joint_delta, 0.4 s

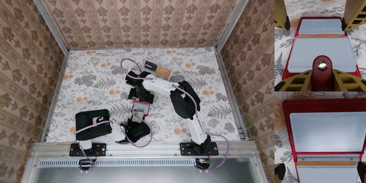R joints 47 123 97 -60 -1 61, 285 6 40, 3 5 -100, -24 -97 -5, 94. L joints -78 106 30 29 -56 -40, 200 19 18, 89 -20 -42, -24 -97 -4, 21. Camera -166 -1 954, 49 3 -87, 0 -100 -3

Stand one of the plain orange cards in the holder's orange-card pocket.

R492503512472495480501 L500500500500500500479
